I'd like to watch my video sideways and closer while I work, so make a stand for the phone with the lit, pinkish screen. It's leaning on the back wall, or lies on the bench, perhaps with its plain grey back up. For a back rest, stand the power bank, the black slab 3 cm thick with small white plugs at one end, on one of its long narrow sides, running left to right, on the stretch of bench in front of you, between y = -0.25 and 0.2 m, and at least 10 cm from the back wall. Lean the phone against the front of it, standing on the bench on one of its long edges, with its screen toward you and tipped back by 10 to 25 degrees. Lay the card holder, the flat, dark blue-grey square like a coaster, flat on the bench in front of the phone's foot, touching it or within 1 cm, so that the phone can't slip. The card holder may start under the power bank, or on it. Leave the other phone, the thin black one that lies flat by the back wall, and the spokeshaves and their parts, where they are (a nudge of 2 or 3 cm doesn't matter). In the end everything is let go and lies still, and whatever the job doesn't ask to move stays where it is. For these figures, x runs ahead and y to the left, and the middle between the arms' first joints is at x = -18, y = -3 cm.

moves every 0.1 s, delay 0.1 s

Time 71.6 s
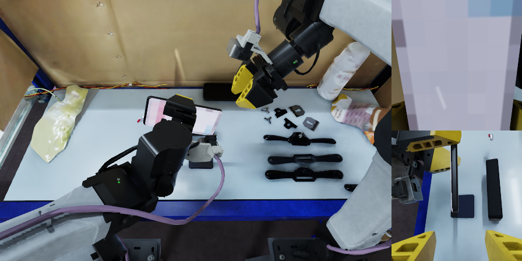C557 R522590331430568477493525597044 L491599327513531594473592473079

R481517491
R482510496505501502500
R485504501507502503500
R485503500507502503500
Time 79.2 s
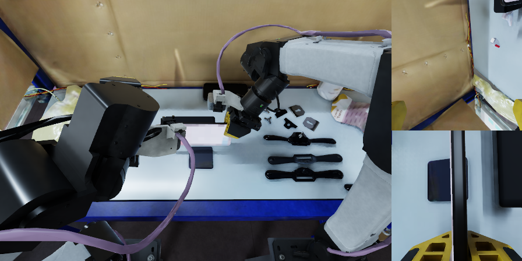C557 R520622328451584479499524597008 L468581314489553584489584446094

hold
R499500510496501500493
R499501518493501500493
R498501520493501501493
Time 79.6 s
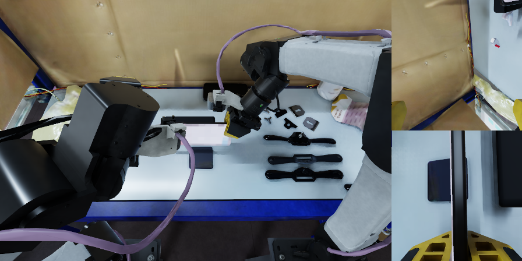C557 R520623330451584477500527596008 L468581314489553584489584446094

R499505512495500501493
R499506499496499502493
R498503496497498502493
R497505497498498502493
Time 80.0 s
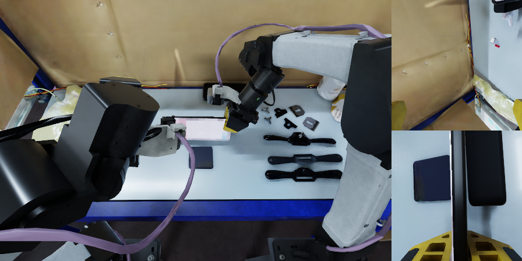C557 R521625334452584475502529596008 L468581314489553584489584446094

R497508497498498502493
R497510497499498503493
R497509498499498503493
R497509499499499503493
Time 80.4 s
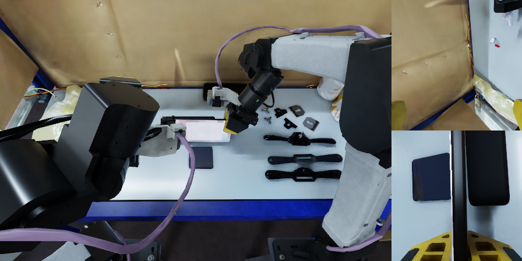C557 R521627333452584474502530595008 L468581314489553584489584446094

R496509500500499503493
R496511500
R496509500
R496506500
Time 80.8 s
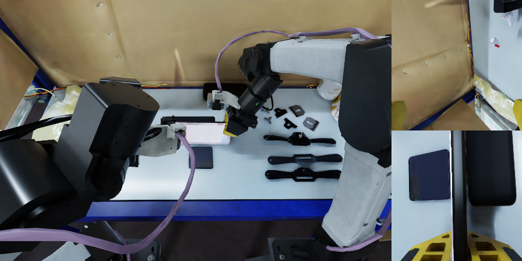C557 R521629333452584474502530595008 L468581314489553584489584446094

R496503501
R496503501
R496503501
R496503501
R497503501
R497503500
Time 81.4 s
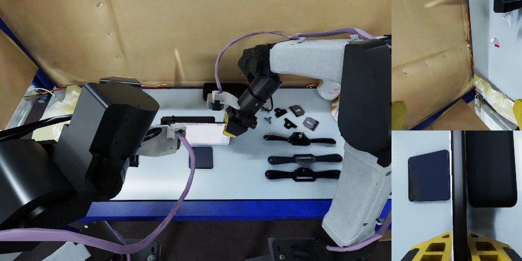C557 R520629333451583474501530595008 L468581314489553584489584446094

R499503500
R500503500
R501503499
R501503499
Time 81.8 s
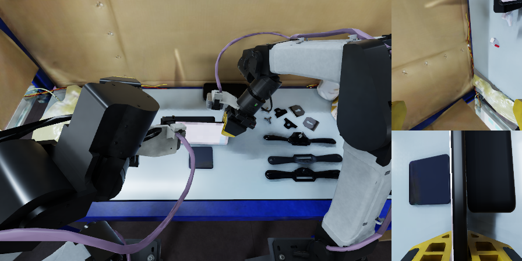C557 R519629333449582474501531595008 L468581314489553584489584446094

R502503499
R502503499
R502503499
R502503499
R502503499
R502499499
R502495499
R502495499498499498493
R501496500496499499493
R501497500496500499493
R502499499
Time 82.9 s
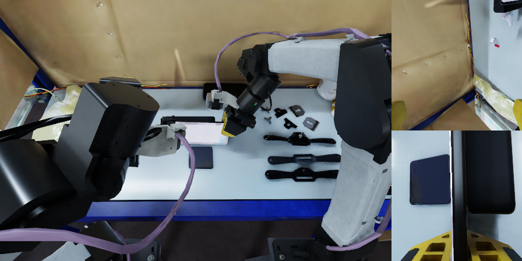C557 R519629333450581471500533594008 L468581314489553584489584446094

R502500499
R502501499
R502501499
R502501499
R502501499
R502501499
R502501499
R502501499
R501501499
R501501499
R501501499
R501501499
R501501499
R501501499
R501501499
R501501499499500498521
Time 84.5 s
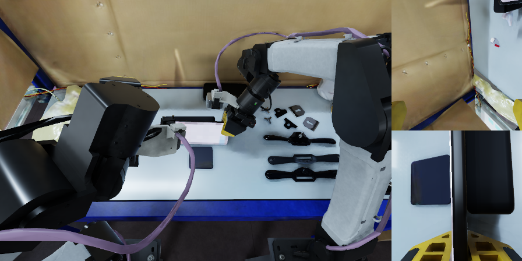C557 R519629333449581471500533594008 L468581314489553584489584446094

R501501499499500498521
R501500499500500499516
R499492500
R498489501502500502500
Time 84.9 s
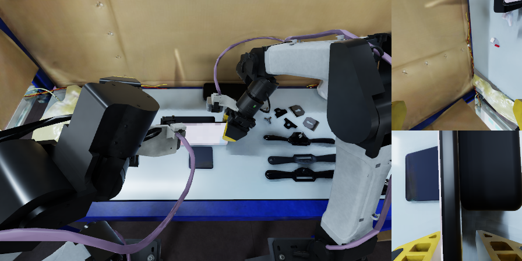C557 R520633333452582469501536593028 L468581314489553584489584446094

R497488502503500502500
R507479505503500502500
R518470509503500502500
R529459512503501502540
R536454512503501501540
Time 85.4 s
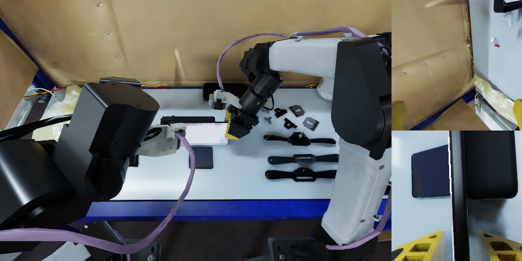C557 R523629334451582470502536593037 L468581314489553584489584446094

R535448504502501498540
R531445496502502496528
R526445490501502495519
R524446487501504495505
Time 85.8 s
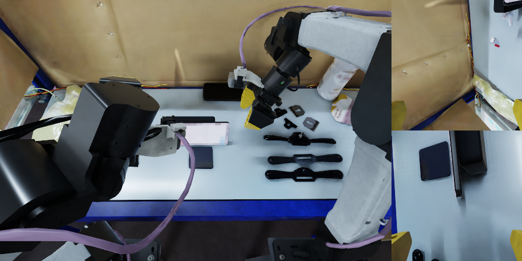C557 R533614337451583475507533594091 L468581314489553584489584446094

R517463490500502496500
R511480492499501497500
R505494494
R504498497
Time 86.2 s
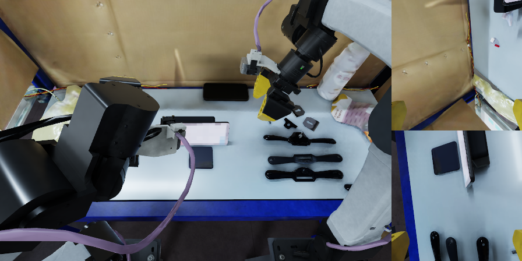C557 R538603335453585477511531594094 L468581314489553584489584446094

R503498500
R502498500
R502498501
R501498502
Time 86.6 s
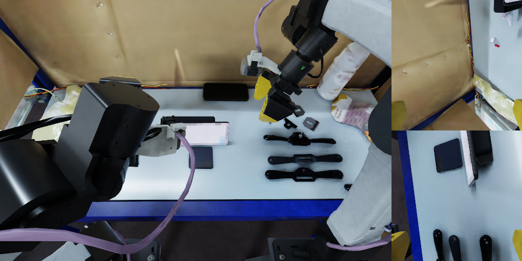C557 R538603334454585476511532594094 L468581314489553584489584446094

R501498502
R500499502
hold
hold
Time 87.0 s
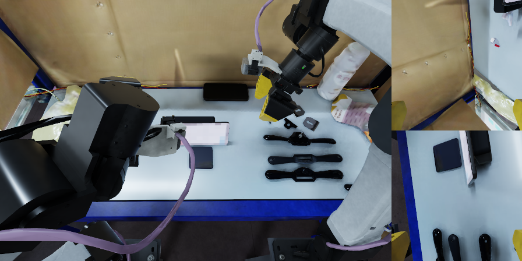C557 R539602335454585477512532594094 L468581314489553584489584446094

hold
hold
hold
hold
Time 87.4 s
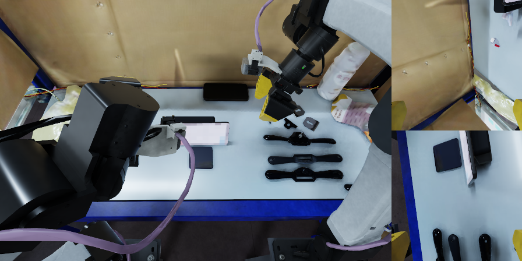C557 R539602335454585477512532594094 L468581314489553584489584446094

hold
hold
hold
hold
